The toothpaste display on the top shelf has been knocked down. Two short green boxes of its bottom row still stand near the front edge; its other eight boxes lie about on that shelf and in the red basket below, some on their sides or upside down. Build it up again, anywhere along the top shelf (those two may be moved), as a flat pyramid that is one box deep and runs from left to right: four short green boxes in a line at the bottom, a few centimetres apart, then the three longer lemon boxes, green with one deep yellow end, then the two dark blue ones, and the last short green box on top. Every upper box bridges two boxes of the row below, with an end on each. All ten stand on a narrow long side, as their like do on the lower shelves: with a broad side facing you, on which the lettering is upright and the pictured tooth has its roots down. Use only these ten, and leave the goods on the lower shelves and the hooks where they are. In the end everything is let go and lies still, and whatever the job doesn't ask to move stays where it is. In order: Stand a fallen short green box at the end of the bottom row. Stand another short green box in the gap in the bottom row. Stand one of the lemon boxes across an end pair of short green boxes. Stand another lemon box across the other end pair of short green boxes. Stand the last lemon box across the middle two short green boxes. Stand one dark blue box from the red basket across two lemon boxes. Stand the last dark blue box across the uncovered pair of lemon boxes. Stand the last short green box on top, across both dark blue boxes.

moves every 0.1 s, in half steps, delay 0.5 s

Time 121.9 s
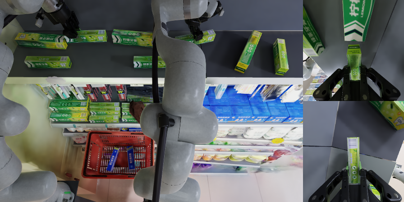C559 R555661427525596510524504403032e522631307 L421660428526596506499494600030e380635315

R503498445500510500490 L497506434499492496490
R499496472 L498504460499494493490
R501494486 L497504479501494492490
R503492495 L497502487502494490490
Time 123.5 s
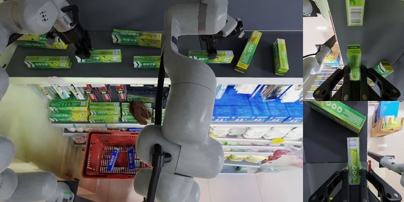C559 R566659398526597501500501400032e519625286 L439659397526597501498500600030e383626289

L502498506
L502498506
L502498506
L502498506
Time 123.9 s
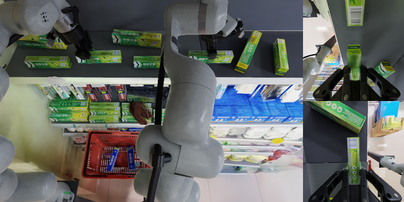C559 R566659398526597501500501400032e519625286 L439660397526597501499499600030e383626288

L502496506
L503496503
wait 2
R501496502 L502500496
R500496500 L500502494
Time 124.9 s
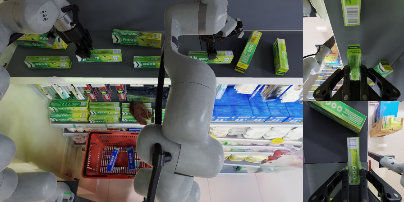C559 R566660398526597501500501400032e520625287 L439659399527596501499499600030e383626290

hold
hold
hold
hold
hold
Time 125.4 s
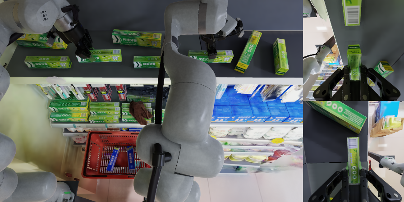C559 R566659398526597501500501400032e520625287 L439659398526596500499500600030e383626290

hold
R504510502497500500490 L498510501
R507522502496500498490 L500520503
R507536502 L500534503
R507548502 L501544504
R506550498 L502546506
R505548496 L501542504
R504534492 L500528503
R502520490 L498514501
R501510489 L497506500506502500490
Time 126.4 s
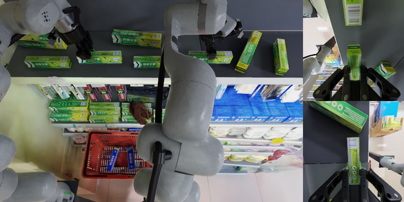C559 R566662399525597499500499400032e520625288 L440662398526597499499501600030e383626290

R501504489 L497502500506502500490
R501504489 L497500500506502500490
R501504489 L497500500506502500490
R501504486502502496524 L496502498506502500526
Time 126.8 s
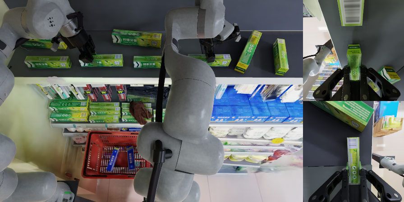C559 R567668400525597498501498400032e520626288 L440667399526597498499502600030e383626290

R500502487500502497524 L496502495503500500526
R498500488502502499524 L496500495503500500526
R498502494500500500517 L496500495500500500520
R499504498 L496502498500500500508
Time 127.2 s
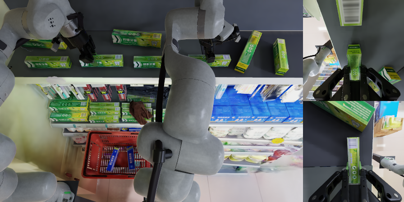C559 R567668401525597498501498400031e520625288 L440667399526597499500501600030e383626289

R498506501 L496504501
R501504504 L497504503
R500502506 L498502504
R500500506
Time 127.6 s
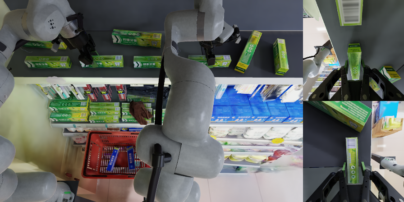C559 R567668399527596499500499400055e519625286 L440667398525597501500499600057e383626288

R500500506
R500500506
R500500506
R500484506 L500484503
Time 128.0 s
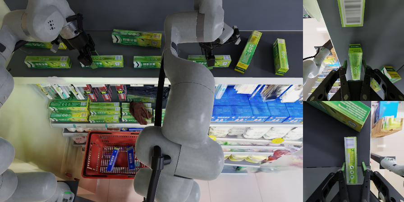C559 R567668398526596499500499400056e519625285 L440667398525597501500499600056e383626287

R497468505 L497466503
R491446505 L497444500
R487430503 L497426497
R488420505497488503500 L487418500502502509500
R491418508498476504500 L477416509504504517500
R530434519498454504500 L435440537509504532500
R566452531498438507500 L400464564514504544500
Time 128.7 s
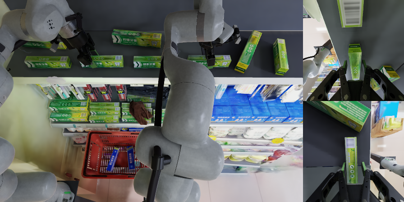C559 R567666398527596500500500400056e519625285 L440665399526597502500498600056e383626287

R605472540500426506523 L370486587514506551532
R632484550502420506523 L350498599514506554532
R643488557505418503522 L340500602511504556531
R646488557506416500509 L333498603508502556520
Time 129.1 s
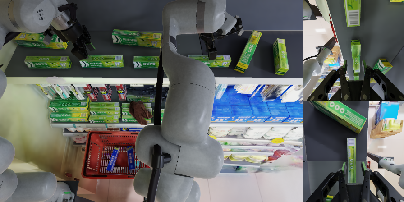C559 R566655398527596503509501400056e520625287 L436653397521598505503494600056e383626289

R641486558507418496500 L332494601507502557508
R636484558510420494500 L332492601505500556500
R615484552510432494500 L342490595504500551500
R594486546510444494500 L354490590503498550500
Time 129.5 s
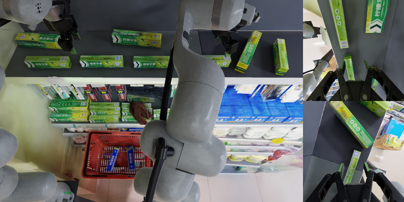C559 R583651403526596512545499411079e523626290 L415652410496599514508486599080e383627295

R562486536509458495500 L385488574504498541500
R540486532507468496500 L416488561503498534500
R519486523506480500500 L453488543503500521500
R507488518505486503500 L476486528503500516500
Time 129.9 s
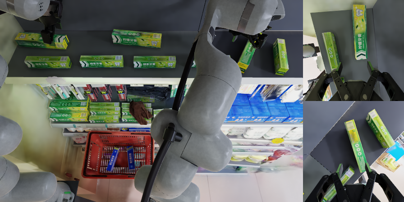C559 R605650408523594524575498434079e529628297 L390652423470594518513486598087e382630303

R503488513507490505500 L490484519503500510500
R502492512505492506500 L493482516503498510500
R502492509505492506500 L495484515503498510500
R502494509504492505500 L493486514503498510500
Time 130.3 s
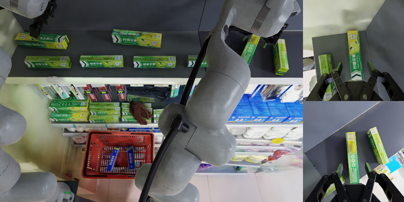C559 R613650412523593529584496446079e533630300 L374652431456588518515488598087e381632309

R504494507504494505500 L495492512501498507500
R502498506 L496498508
L497500503
hold
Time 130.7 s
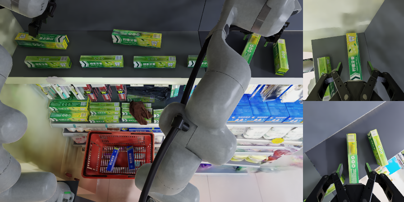C559 R613649412523593530585496448079e533631301 L374652432455588518516488598087e381633311

R496500498
R497500497 L499498496
R497500497 L500498494
hold
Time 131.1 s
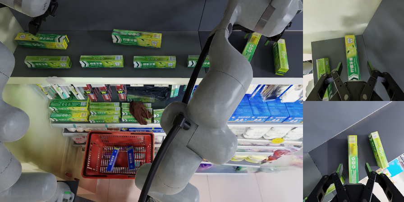C559 R614648413520592533587499450079e534631302 L373651434452586519516488598087e382634312

hold
hold
hold
hold
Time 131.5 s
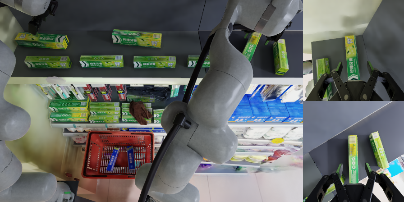C559 R614648414520592533587499450079e535631303 L373650434452586518516488598087e382634313

R499514498497500500500
R497526500494500502500
R500554503490500506500
R502576506485500507500
R506586510484500509500
R508586512487500509500
R508570509490500506500
R505554506494500505500
R503530500
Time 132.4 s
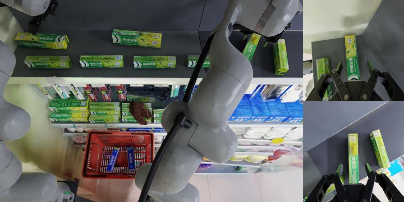C559 R613653413518594529587499450079e535632304 L373650434452586518516488598087e382634313

R500514497
R500504497
R500502497
R500502497500500500460
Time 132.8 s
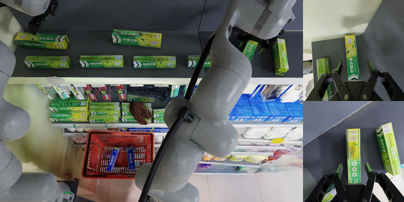C559 R614664415514596523587499450079e537634307 L373650434452586518516488598087e382634313

R500502497500500500460
R500502497500500500460
R500502497500500500460
R499502498500500500460
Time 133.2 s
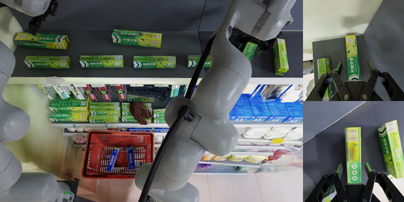C559 R614666415513597522587500450079e537635308 L373650433452586518516488598087e382634313

R500502497500500500460
R500502497500500500460
R500502497500500500460
hold
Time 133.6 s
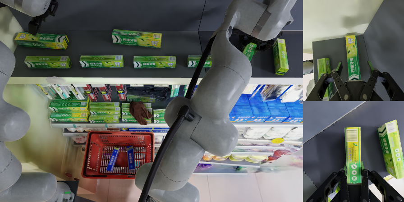C559 R615666415513597522587500450043e537635308 L373650433452586518515488598087e382634313

hold
hold
hold
R499486498503500497490
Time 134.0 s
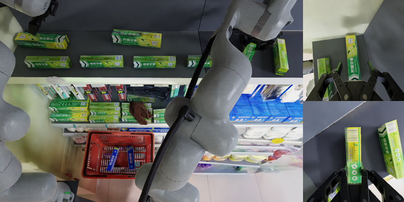C559 R615666415513597522587500450041e537634308 L373650433452586518515488598087e382634313

R497470500505500496490
R503446495502498490490
R509422489500496484490
R497390471497504481490
R481366453493512480490
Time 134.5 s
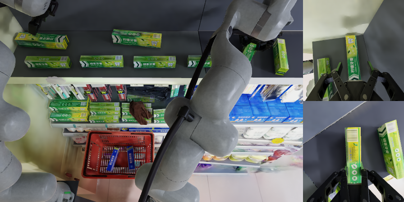C559 R615666415513597523587500450041e537634308 L373650433452586518515488598087e382634313

R440368448493528482490
R405380453495542488490
R368414468496558493490
R347444478497566497490
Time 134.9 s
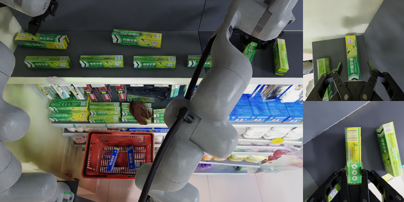C559 R615661414515596524587498451041e536633306 L373650433452586518515488598087e382634313

R340468481499572498490
R340484481500574500490
R344490478502576499490
R349490474503576497490
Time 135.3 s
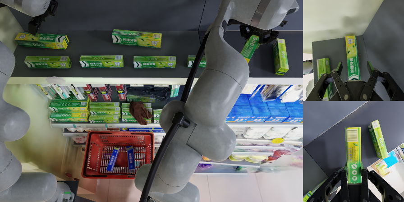C559 R603646406520596518580494440041e532631303 L373650433452586518515488598087e382634313

R349492471505574493490
R349492471506574492490
R360496472507568489490
R372496473507564489490
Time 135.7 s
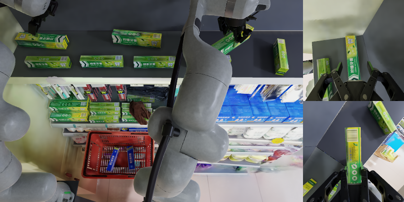C559 R581644405521597511560496420041e526628299 L373650433452586518515488598087e382634313

R407496477505552488490
R438492482505542488490
R474486488505530488490
R499482493505520488490
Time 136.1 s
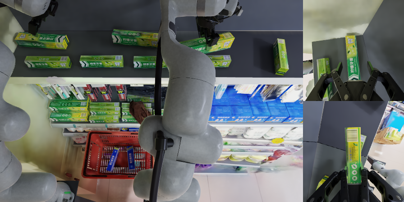C559 R552646402521598503526498403041e520627294 L373650433452586518516488598087e382634313

R510478494504514489490
R512476495504512489490
R512474495505512490490
R512474495505512490490
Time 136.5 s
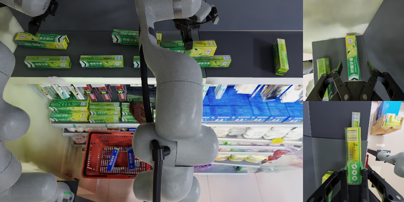C559 R538649400521598499507498400041e517626291 L373650433452586518516488598087e382634313

R507476496504508492490
R502482499503504495490
R497488503
R497494505
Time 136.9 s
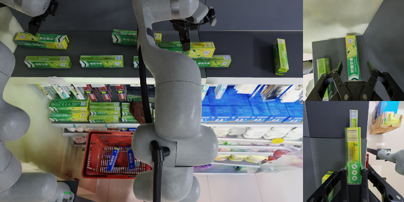C559 R538649399522597499504498400041e517626291 L373650433452586518516488598087e382634313

R500498506
R502500506
R502502506
R502502506
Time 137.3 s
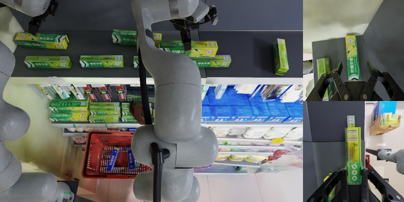C559 R539646398526597500501500400041e517626290 L373650433452586518516488598087e382634313

R501502507
R501502507
R502502506
R501502504
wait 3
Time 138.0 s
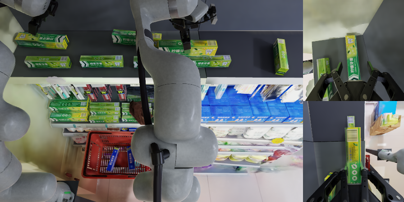C559 R539646398526597500500500400041e517626290 L373650433452586518516488598087e382634313

hold
hold
hold
hold
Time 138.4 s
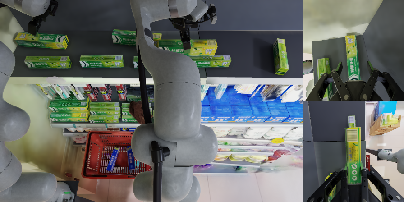C559 R539646399526597500500500400041e517626291 L373650433452586518516488598087e382634313

R502510499 L497512500497498500500
R503522500499500498490 L493524495494496500500
R503536500 L486550496489494496500
R503548500 L482572494483490496500
R501550502 L479580494482488497500
R502546499 L479578494482488497500
R502532493 L484562493486490499500
R502520490 L487546490490492501500
R502510487 L491524487496494501500
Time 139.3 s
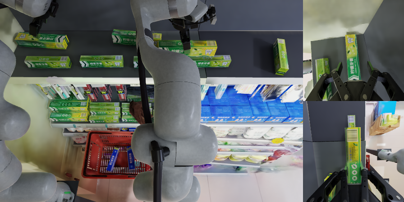C559 R539648399526597499501498400041e517626291 L372656434453587515514491599087e381635314

R501506486 L495508485498494501500
R501504486 L497500487
R502506487 L497496487
R502508487502502499524 L497496487500496500460
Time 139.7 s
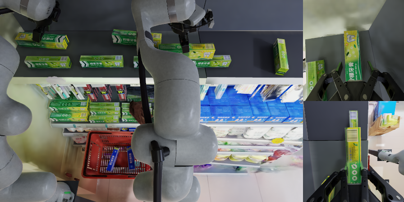C559 R539653401526596498502497400041e517626291 L370666435454589507511498599087e380637317

R502510487500502500525 L498496488500496500460
R502510493499502498524 L498496488498496501460
R502508499499500498518 L498494488500498503460
R501510502497500500505 L502496490500498503460
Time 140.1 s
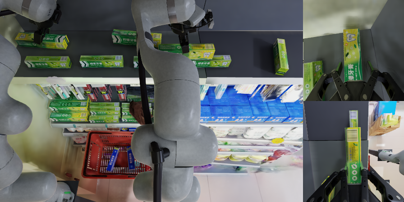C559 R539653401526596499501498400041e517626290 L369668435454589505511500599087e380637318

R500510506 L502496493500500503460
R500506506 L503496495498500501460
R500502506 L502496496498500501460
R500500506
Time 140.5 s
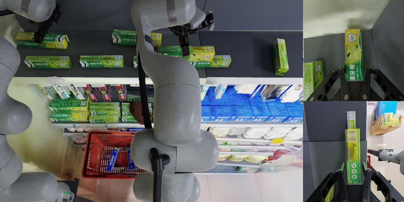C559 R539653399527596500500500400065e517625287 L369668434454589504509500600054e380637318

R500500506
R500500506 L498496501
R500500506 L498496501
R498484507 L498480504503502500490
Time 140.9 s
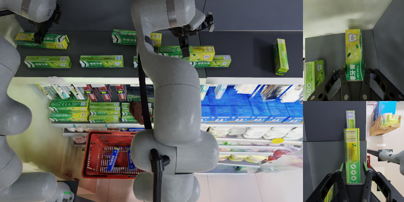C559 R539654398527596499500499400065e517625287 L369668433454589504509500600054e380636317

R495468507 L498464504507504502490
R493448504 L501442504519500492490
R490434501 L504428505530494480490
R493424501500490500500 L528412499546482458490
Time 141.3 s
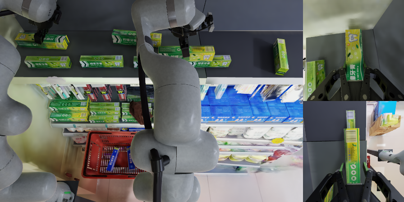C559 R539655398527596499500499400065e517625287 L369668433454589503508501600054e380636317

R495420504501480502500 L545404491557474441490
R473426505501452502500 L560404481560464428490
R447432503503428503500 L569408470557458422490
R413440500503408503508 L575420465549454419490
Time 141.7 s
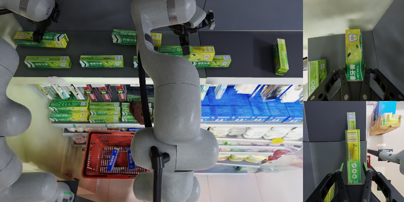C559 R539650399527596499499500400065e517626289 L370663432456589508508495600054e380635314

R385444495505398506508 L578432465542452414490
R366446491508392506508 L578442468536450409490
R359448483509390508500 L573446472530450406490
R358452479510390505500 L566448470522450402490
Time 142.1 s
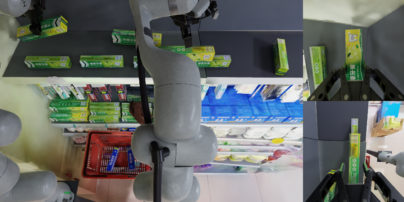C559 R538639400526596506516502401065e516626290 L380647432486594530485468594054e378629301

R359458476511392504500 L559448468518452401490
R356464476513392502500 L555452463511454399490
R355466474514392501500 L550454460506456395490
R355468474517394501500 L549462453499458393490
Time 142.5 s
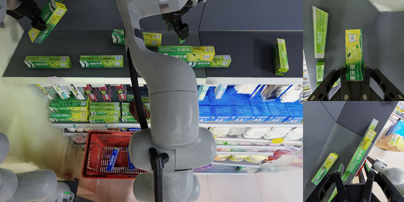C559 R522631402520596520562504421073e515625287 L394635427521585549448467579054e379625283

R355466471518394500500 L547468447495462392490
R356466470521394500500 L544474441489466391490
R355466468521394500500 L541476437485468392490
R357468467524396501500 L532480433480474393490
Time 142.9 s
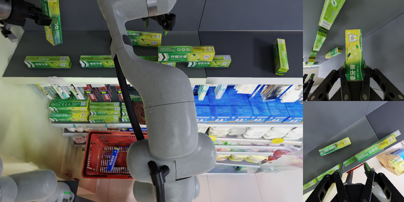C559 R502624401506594533593507464073e514625282 L404626422549562561423499563054e380625269

R357468467527398501500 L528480431477478393490
R357468467530398501500 L520480433477484399490
R358466466533398501500 L515482437478488406490
R361466463535400501500 L510486450482492429490
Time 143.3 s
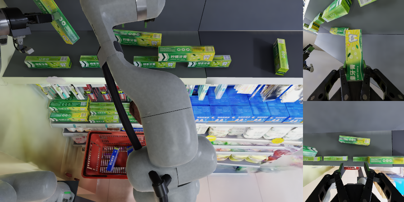C559 R481618400488590541599506516073e514624279 L411621415566531569427547549054e379627255

R361466463537402503500 L506488461486494446490
R369470467535408504500 L504488473490496464490
R376472472535414504500 L500486482492496472490
R401478479528432505500 L499488490496496483490
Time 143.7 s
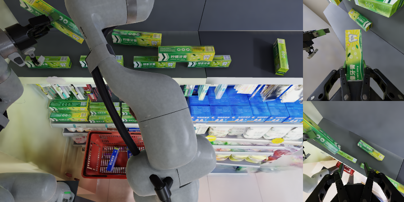C559 R460612398469585543579498562073e514624278 L416618406569501572460584537054e376630244

R423482484521448506500 L499488496497496490490
R451486489512466505500 L500490497499496496490
R471486491508478506500 L502490499
R482486491504486507500 L502488499
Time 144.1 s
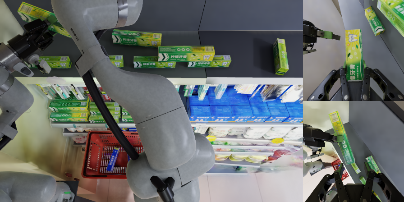C559 R441608394451578539543483588073e514624278 L417617401567490574480593531054e374633238

R487484490501490507500 L502488499
R487486490501490507500 L502490499
R485486489501490507500 L503490500
R489488491500492506500 L503494500
